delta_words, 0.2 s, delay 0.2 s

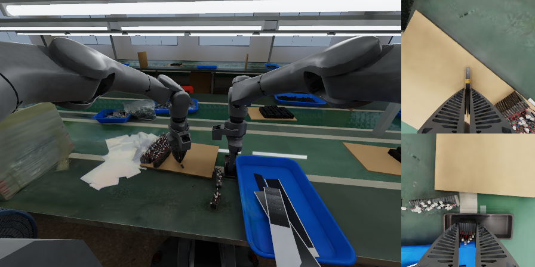R 143 518 582, 0 100 0, 15 0 99, 35. L -103 514 626, -7 98 16, -90 0 -43, 7. Base. Camera 550, 0 51 86, 100 0 0

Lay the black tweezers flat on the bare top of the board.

R down 1 open 19 L right 1 down 2 near 3 tipaway 0 open 23 B500500500
